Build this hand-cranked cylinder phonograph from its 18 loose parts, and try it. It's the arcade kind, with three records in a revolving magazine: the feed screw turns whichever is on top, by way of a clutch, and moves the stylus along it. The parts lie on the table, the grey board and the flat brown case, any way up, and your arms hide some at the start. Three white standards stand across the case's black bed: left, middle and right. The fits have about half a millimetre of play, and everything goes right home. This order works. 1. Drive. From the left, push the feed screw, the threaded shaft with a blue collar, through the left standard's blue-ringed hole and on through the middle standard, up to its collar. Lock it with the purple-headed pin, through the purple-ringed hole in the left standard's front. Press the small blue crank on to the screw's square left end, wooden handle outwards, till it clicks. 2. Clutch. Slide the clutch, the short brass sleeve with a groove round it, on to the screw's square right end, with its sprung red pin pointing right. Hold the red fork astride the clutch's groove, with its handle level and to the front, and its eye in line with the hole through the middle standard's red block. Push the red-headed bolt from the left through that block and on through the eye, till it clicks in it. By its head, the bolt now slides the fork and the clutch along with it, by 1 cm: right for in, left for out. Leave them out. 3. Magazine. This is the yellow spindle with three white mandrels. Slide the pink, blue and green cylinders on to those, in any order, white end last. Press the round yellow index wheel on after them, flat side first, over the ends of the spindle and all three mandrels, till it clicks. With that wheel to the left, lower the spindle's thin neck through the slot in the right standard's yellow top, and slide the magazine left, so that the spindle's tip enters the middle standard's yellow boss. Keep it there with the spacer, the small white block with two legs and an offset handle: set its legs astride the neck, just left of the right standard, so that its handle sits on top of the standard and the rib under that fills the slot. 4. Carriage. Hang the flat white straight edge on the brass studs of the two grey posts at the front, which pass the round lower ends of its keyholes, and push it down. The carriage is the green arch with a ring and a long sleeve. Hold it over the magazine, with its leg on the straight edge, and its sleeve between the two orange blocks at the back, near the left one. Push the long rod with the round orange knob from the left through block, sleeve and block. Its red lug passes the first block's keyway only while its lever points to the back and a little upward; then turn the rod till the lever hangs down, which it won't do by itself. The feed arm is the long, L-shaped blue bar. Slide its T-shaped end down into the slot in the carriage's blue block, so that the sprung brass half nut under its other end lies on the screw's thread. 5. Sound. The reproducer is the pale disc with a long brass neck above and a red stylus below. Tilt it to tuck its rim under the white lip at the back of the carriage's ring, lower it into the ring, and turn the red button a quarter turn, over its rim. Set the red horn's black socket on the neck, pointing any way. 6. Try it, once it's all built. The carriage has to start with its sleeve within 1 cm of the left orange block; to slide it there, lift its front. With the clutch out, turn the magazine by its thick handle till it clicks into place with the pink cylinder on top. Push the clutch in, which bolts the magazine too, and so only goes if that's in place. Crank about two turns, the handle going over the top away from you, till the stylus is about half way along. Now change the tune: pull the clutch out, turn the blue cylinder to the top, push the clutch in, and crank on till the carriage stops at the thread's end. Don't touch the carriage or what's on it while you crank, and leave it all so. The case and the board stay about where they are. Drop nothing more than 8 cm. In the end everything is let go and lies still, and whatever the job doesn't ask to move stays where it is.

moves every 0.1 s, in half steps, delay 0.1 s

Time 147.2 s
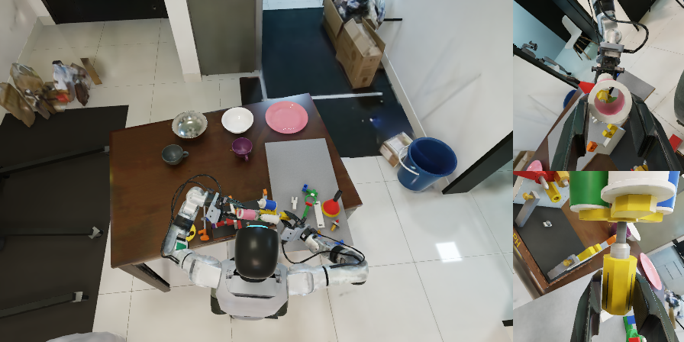C559 R529773363434516574545430555027e581737303 L495742349592525469461567437035e435747324

L528512501
L516502501
L504494502
L504492502
L504492502
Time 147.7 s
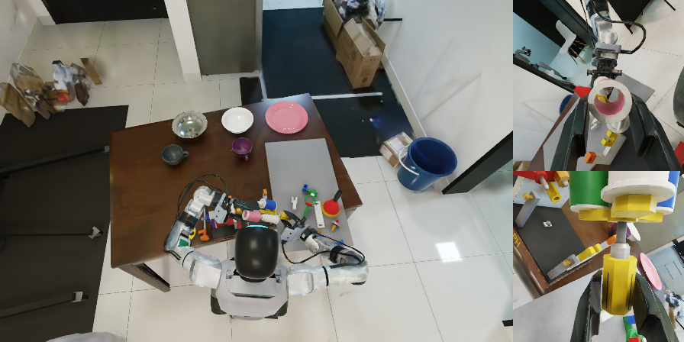C559 R529773363434516574545430555027e581737303 L499744349591525466458566438035e437747326

L504492502
L502494500
L502496500
L502496500
hold
hold
